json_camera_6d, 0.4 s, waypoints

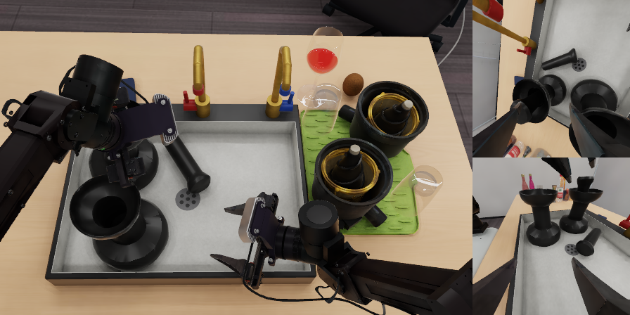R -21 138 780, -93 -9 35, 26 -84 49, 86. L -182 -34 743, 14 5 99, 24 97 -8, 74. Camera 853, 3 -50 -87
{"right": {"position": [-0.021, 0.138, 0.780], "rotation": [-0.249, -0.544, -0.802, 0.258, -0.835, 0.486], "gripper": 0.086}, "left": {"position": [-0.182, -0.034, 0.743], "rotation": [0.961, -0.245, -0.128, 0.236, 0.968, -0.080], "gripper": 0.074}}

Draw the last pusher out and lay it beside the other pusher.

{"right": {"position": [-0.090, 0.052, 0.826], "rotation": [-0.104, -0.528, -0.843, 0.325, -0.819, 0.473], "gripper": 0.088}, "left": {"position": [-0.251, -0.061, 0.734], "rotation": [0.462, -0.823, -0.329, 0.819, 0.539, -0.199], "gripper": 0.075}}
